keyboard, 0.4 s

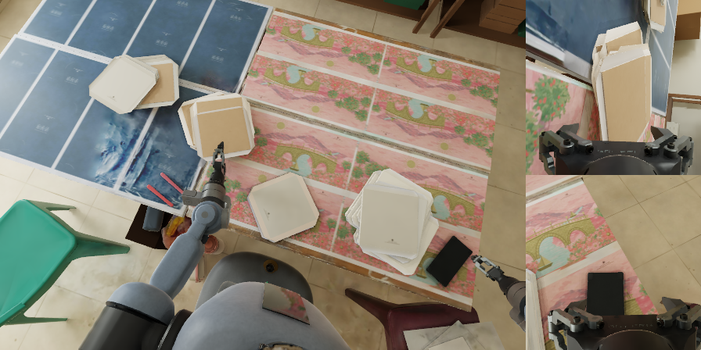R 687 868 -35, 30 91 30, 71 0 -70, 102. L -134 936 363, 5 49 87, 3 -87 49, 100. Camera 994, 1 96 29, 100 -1 0

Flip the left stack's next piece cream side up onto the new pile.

L> f1 x1
